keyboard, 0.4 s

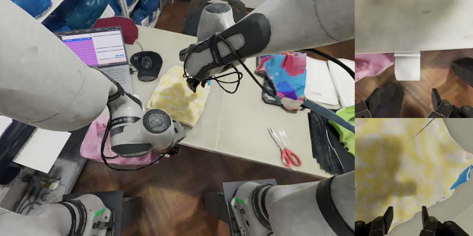R 120 603 429, 1 100 -2, 84 0 55, 49. L -40 707 150, 0 100 0, 95 0 -30, 80. Camera 717, 3 91 41, 100 -3 0

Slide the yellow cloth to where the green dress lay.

R> a2 f12 L> x1
